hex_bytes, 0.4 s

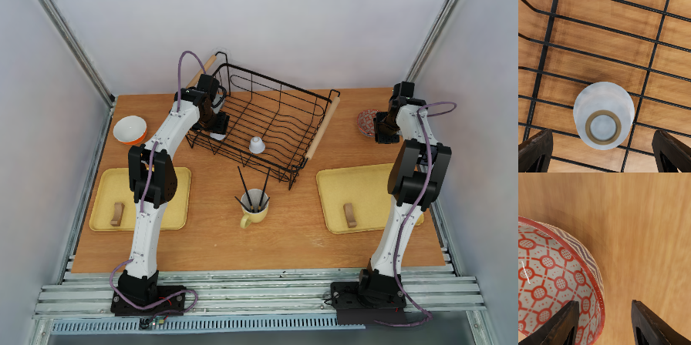R 388 891 642, -1 94 34, 1 34 -94, 37. L -172 873 667, 7 94 34, 98 0 -22, 69. Camera 951, -2 87 49, 100 2 0

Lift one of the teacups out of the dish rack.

8067FE8188008008009B480380481A8008008003D5
